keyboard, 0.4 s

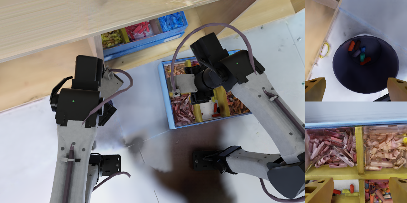R 243 659 127, -8 100 -2, -18 0 98, 59. L -57 648 72, 1 99 13, 78 8 -62, 70. Camera 794, 18 98 12, 98 -18 0

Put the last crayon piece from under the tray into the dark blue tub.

esc
